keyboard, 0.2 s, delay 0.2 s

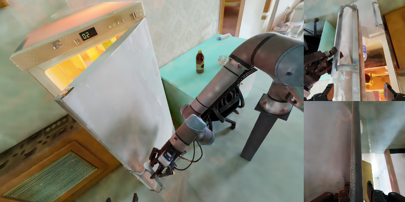R -167 636 206, -76 50 -41, 47 0 -88, 33. L -229 505 95, -6 51 86, -100 0 -7, 87. Camera 808, -18 68 71, 97 25 0

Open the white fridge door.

R> d12 s2 q2 x1
